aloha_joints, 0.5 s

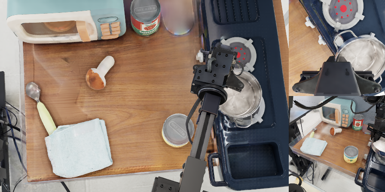R joints -21 26 -5 -7 69 8, 353 -154 97, -4 -10 -99, -46 -88 11, 8. Camera 151 2 992, 20 -1 -98, -6 -100 0
[-0.359, 0.448, -0.096, -0.127, 1.200, 0.147, 0.15]

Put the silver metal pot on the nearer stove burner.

[-0.421, 0.481, -0.090, -0.128, 1.178, 0.194, 0.00]
